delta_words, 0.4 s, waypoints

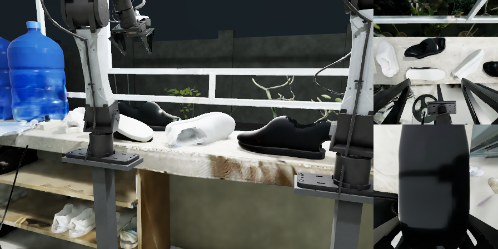R 514 149 785, 2 100 9, 92 2 -40, 62. L -175 -73 1021, 18 87 45, 93 0 -36, 98. Camera 241, 0 18 98, 100 0 0

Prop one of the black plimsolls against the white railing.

R right 6 up 23 away 10 tipaway 3 tipright 2 close 41 L right 0
